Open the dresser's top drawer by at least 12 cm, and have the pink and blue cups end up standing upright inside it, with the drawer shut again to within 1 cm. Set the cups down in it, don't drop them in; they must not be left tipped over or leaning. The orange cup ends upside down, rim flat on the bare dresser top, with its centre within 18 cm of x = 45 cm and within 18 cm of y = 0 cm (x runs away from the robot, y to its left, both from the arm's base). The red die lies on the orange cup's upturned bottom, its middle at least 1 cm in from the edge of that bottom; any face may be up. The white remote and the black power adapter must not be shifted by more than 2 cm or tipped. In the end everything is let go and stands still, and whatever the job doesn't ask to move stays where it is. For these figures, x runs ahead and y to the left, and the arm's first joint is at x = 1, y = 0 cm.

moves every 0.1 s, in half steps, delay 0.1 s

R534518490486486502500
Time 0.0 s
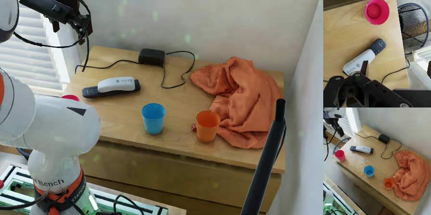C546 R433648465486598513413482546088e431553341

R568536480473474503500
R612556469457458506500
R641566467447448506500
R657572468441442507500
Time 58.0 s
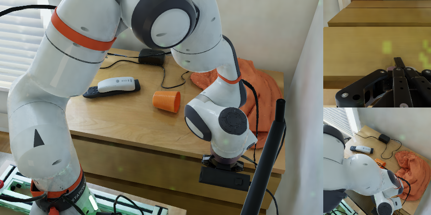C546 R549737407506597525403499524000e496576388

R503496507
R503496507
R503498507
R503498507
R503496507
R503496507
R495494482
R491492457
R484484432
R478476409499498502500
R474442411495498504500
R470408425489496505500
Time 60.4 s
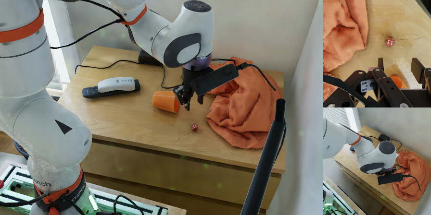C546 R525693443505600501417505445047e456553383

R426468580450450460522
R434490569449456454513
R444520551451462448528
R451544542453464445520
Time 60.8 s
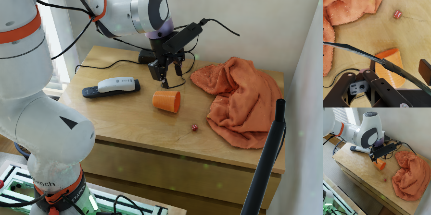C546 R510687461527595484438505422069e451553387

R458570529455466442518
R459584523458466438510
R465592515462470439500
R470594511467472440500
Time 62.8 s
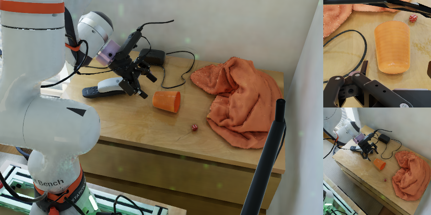C546 R495705470574561473466500406088e448568417

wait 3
R512512496
R524522490
R539534486
R549546483
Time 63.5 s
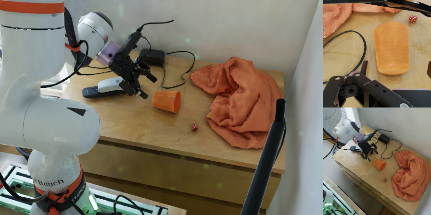C546 R496705469575561473467500406088e448568417

R553556484
R554560486
R547556489
R542550493
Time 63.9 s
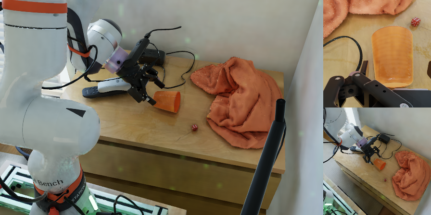C546 R503710466575560473467500406088e450570419

R529538501
R518528505
R510520510
R508518513
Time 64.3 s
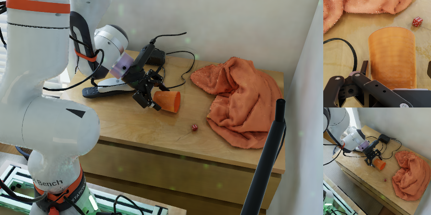C546 R506714464575561473466499406088e452572420

R508516513
R508516513
R508516510
R507514507
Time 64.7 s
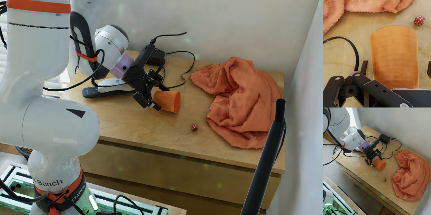C546 R507715465574561473467500406088e453573421

R505510503
R503504502
hold
hold
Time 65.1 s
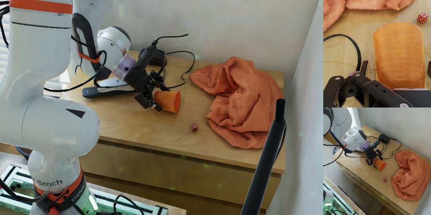C546 R508717466574562473466500406088e453574422

R498496499
R498496499
R498496499
R498496499
R498496499
R498496499
R498496499
R498498499499498502461
R498498499499498502461
R498498499498498499464
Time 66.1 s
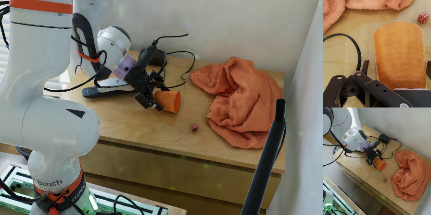C546 R508717466574562473466500406080e453574422

R498498496498498499475
R498498496498498499482
R498498496497500500482
R498470496512512496482
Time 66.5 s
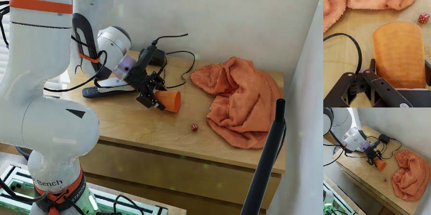C546 R508717466574562474467500406068e453574422

R498442496526524494490
R499416494547544489490
R500400490559558485490
R502410484570568483490
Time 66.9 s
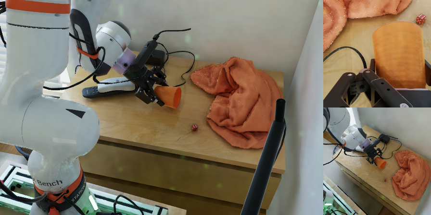C546 R508710467573563474457514411068e452570418

R504426481576574482490
R504450476580578480490
R505470479581580482490
R505482482583580483490
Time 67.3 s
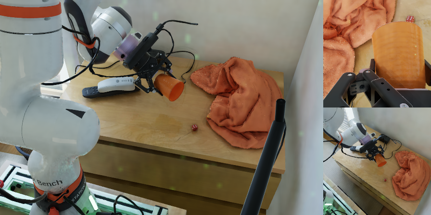C546 R509699467571566474434549443068e451564410

R506488485585580484490
R506490487585582484490
R506490487585582484490
R506494487586582482490
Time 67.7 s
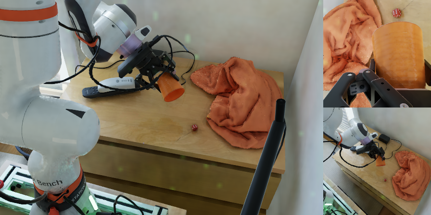C546 R511697466568570477428569496068e451561406

R506496487586580482490
R508500489584580481490
R511502491584578481490
R513504492584578481490
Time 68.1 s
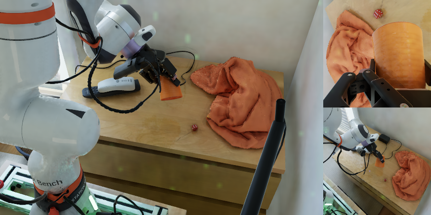C546 R512697465565573481444564553068e451560403

R515506493584576478490
R515516493584578478490
R512526494584578478490
R508544496579572482490
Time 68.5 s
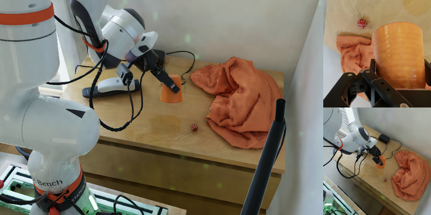C546 R514699465567573487479536591068e451559402

R508562499573568483490
R507554500550546488490
R508542503527528492490
R507524507512514496490
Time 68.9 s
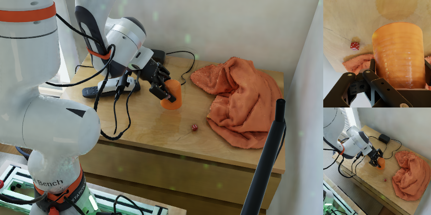C546 R514704463569572490510504599068e452561405

R509512511507506497490
R512506514
R512506514
R510508510
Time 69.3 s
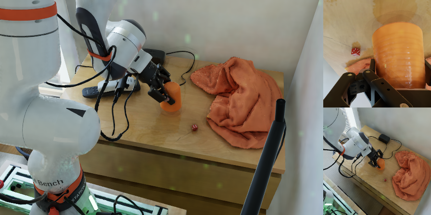C546 R514706463569572491513500599068e452562406

R507508507
R502508504
R500504503
hold
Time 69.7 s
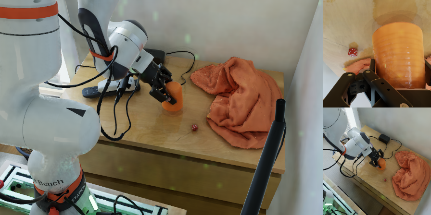C546 R515707464569571491514500599068e452563408

hold
R500496497
R500496497
R500496497
R500496497
R500496497
R498496499
R498496499
R498512499
R498528499
R498538496
R498546496
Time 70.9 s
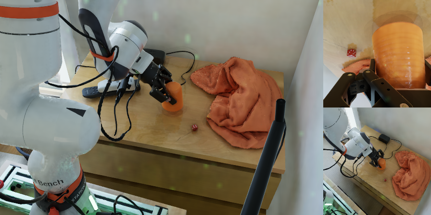C546 R515708465570571491513499599068e452563409

R500538497
R503528502
R504518505
R504512508
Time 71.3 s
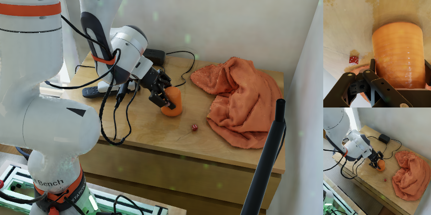C546 R514712463569572491513500599068e453565411

R503510507
R503510507
R502510504
R502508504
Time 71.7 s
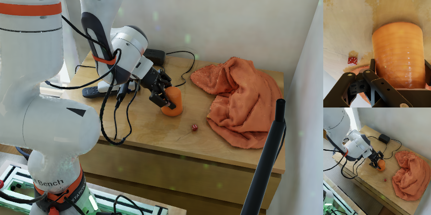C546 R515712464569571491514500599068e453565412

R502506501
R500506500
R498506499
R498506499
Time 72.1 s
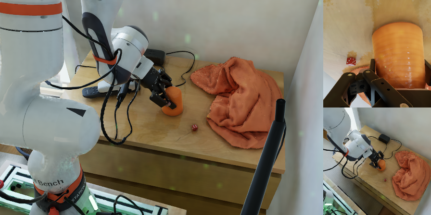C546 R515712465569571491514499599068e453566412

R498506499
R498504499
R498504499
R498504499
R498504499
R498504499
R498504499498500499521
R498502499498500499521
R498502499498500499520
R500496500500502500512
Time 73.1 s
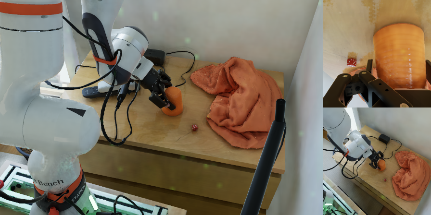C546 R515713464569571490514500599081e453566413

R484468506
R468444507
R450418509500500503500
R441396507499498504500
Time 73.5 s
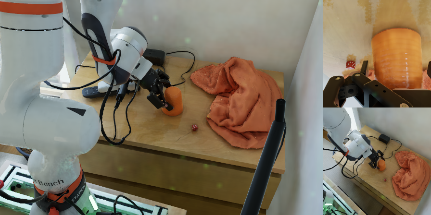C546 R513713466569572491514499599088e453566413

R459378506499492522490
R482370502500484539490
R511378495500480549482
R530392489502476553490
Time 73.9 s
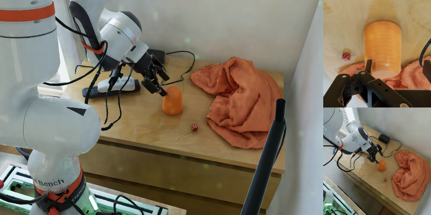C546 R508701472561579494511500599077e451560404

R542416468500472549475
R543440452501466544484
R541470428500464539474
R541490414499464536485
